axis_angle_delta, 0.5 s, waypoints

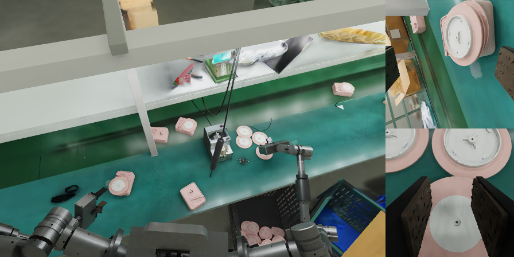R 636 -445 56, 54 20 -82, 34 -94 0, 30. L 243 412 143, 79 -27 -55, -52 18 -84, 77. Camera -98 -49 1263, 57 3 -82, 6 -100 0

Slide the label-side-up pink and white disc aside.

right position: 0.4 -0.2 -0.8; rotation: 0.32 -0.93 -0.15 8.2; gripper: 3.0
left position: 0.0 0.0 0.0; gripper: 7.8
